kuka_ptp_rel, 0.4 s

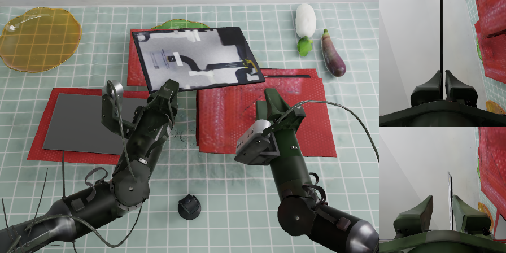R joints 50 73 -30 55 -52 -111, 323 -129 259, 99 17 -3, -8 30 -95, 32. L joints -56 79 -49 -72 -40 -19, 337 49 282, 95 -29 -15, -8 25 -97, 5. Camera -8 1 813, 45 2 -89, 1 -100 -2

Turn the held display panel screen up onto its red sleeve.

R: PTP_REL {A1 -0.15, A2 -0.14, A3 -0.05, A4 0.09, A5 0.42, A6 -0.23}
R: GRIP(31.1)
L: PTP_REL {A1 -6.06, A2 9.21, A3 -9.60, A4 -4.25, A5 -5.20, A6 2.46}
L: GRIP(0.0)
